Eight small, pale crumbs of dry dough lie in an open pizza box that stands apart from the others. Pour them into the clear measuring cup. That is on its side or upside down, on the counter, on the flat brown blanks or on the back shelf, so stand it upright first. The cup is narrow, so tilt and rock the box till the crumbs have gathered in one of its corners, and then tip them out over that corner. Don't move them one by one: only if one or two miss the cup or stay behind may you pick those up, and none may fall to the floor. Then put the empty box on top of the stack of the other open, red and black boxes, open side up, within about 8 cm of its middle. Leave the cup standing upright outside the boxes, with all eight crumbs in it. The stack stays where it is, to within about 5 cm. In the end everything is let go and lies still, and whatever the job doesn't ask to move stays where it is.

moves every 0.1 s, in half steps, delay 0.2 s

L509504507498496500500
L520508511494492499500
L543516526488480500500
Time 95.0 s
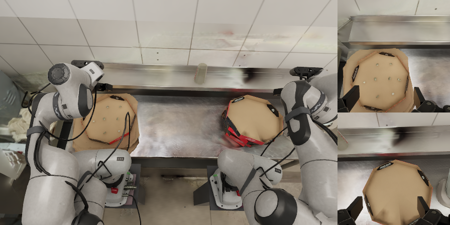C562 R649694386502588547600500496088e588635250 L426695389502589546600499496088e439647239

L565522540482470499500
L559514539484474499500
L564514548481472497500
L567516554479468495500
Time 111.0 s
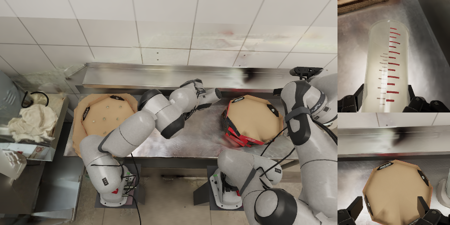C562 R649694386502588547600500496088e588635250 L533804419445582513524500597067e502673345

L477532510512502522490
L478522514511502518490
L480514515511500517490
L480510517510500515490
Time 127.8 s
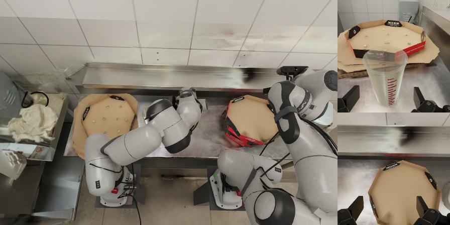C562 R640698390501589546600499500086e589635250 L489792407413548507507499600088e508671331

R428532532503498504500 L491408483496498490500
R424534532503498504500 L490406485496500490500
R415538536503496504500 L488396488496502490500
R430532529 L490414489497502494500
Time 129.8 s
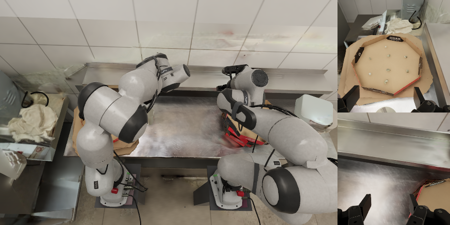C562 R588721411494588548599499515065e595624271 L465741410429570502503500600088e465626322

R426530530501498504492 L443440511498504488500
R424532532501496504492 L437434510498502488500
R414534534501496504494 L429428511498502488500
R428530530 L441438509498502490500
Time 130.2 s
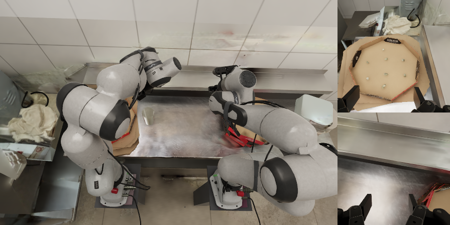C562 R578726414493587548599499517060e594621278 L457735412433574503504500600088e452622320

R424532530499498504500 L436436508498502490500
R422534531499498504500 L435432508498502490500
R412536532499496504500 L427426510498502490500
R427530528 L439438510499500492500
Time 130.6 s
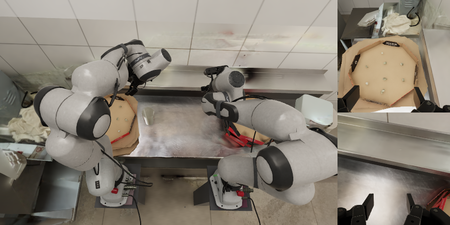C562 R568730417491587548598499520057e592620287 L448727414437578503505500600088e438620318

R425532528498498502493 L436436506498500490500
R424534530500498502493 L434432503498500490500
R416538532500496502494 L427424501498502490500
R436532528 L439434502499502492500
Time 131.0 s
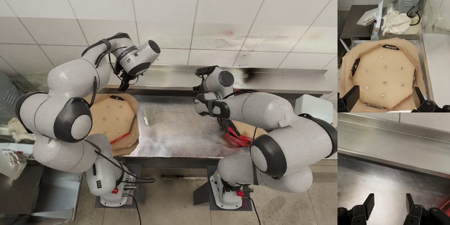C562 R556735420489588547597500523053e589619296 L439720415442581503504500600088e426621315

R436534528500498502500 L439428498498502490500e433512462
R434534531500498502500 L438422494498502490500e437514457
R424536530500496502500 L430414491498502490500
R435530527 L442424495499500494500
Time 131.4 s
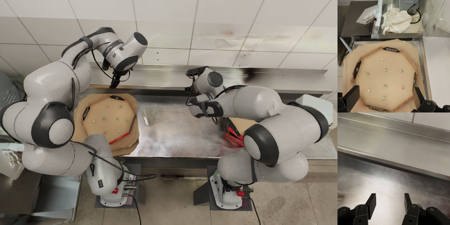C562 R546739423488587547597500526050e586619305 L431713415447585502505500600088e415622310

R433532527501498504500 L440424491501500492500
R430534529501498504500 L438422490499500492500
R420536529501498504500 L431416487498502490500
R431532525 L442426489499502492500
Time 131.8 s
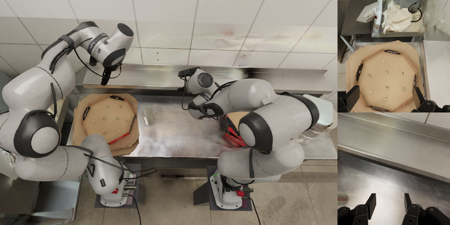C562 R536744425487587547596499529050e585621315 L422704413453588502504500600088e407625303

R429534525499498504500 L440426489499502492500
R425536526 L437424486499502492500
R415538524498496500500 L431418485496502490500
R430532521 L442428489497502494500e489508480
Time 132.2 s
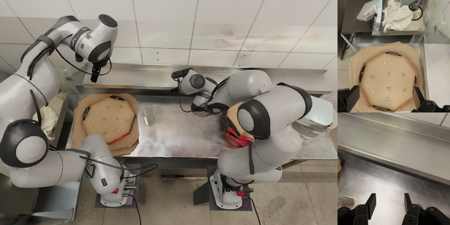C562 R527748427484587547595500532050e586623324 L415697411458591503504499600088e401628298

R431534523500498498500 L440426489497500492500e493506481
R429536524502498498500 L439426487496500490500
R421540525502498498500 L437420484494500489500
R434534521 L453432485494500489500
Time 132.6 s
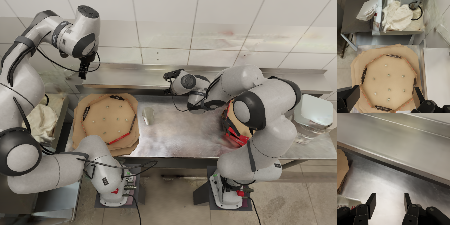C562 R514753429482587546594501535050e584627334 L405687409463593504505498600088e396631293

R430536521502498498500 L457434487494500489500
R427538522502498498500 L461438486494502489500
R419542523502496498500 L457438487494502489500
R434534521 L468450491492500489500
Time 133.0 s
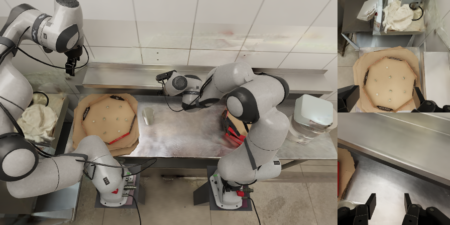C562 R504758430480587545593501538050e581632342 L397679407468595504505497600088e394632290

R432536521 L477458494492500491500e512490512
R429536522504498497500 L483466497493500493500
R420540521504496497500 L485468496493500493500
R434532519 L489474498493500495500
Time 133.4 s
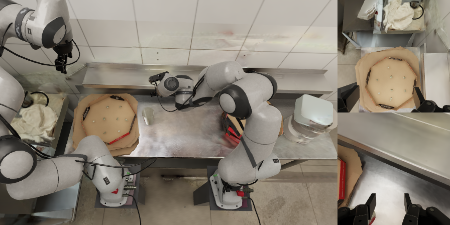C562 R493763431479587544591501540050e576637348 L391673405472596504505497600088e394633289

R432534519 L494478499493500497500
R428536520504498499500 L498484500493500497500
R418540519504496499500 L500486502494500499500
R434534517 L500488502494500499500
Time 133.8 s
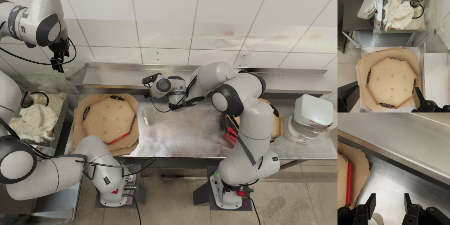C562 R484767432478587543590501543050e572642352 L390671405474596504505497600088e394633288

R430536517 L500488502494500499500
R426538520504498497500 L500488502494500499500
R418540519504496497500 L501490504
R434532517 L503494506
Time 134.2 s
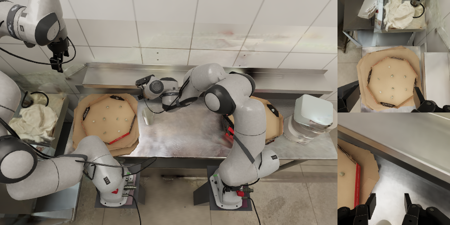C562 R472773432476587543589502546050e566650357 L389670404474597503505498600088e394633289

R430536517504496497500 L503498506
R426536518504494497500 L503500504
R418540517506494497500
R433534515503494495500
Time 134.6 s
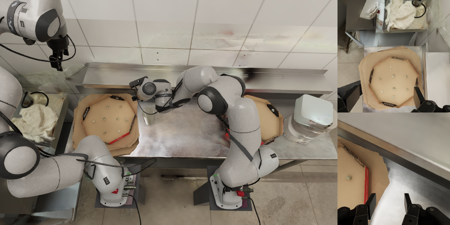C562 R463777432475587542588502547050e561656359 L389669405474597501505500600088e395632291

R435534514503496495500
R442530515503496495500
R446526515
R452522514502496498500
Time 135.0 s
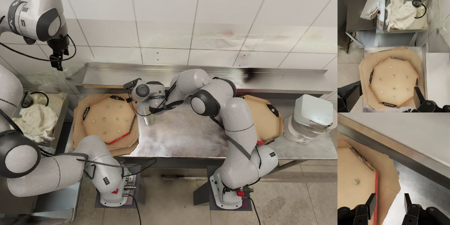C562 R452782433474587542586502550050e555664361 L389669405474596501505501600088e396631291

R459520511
R467516511
R475512510
R477510508501498496500
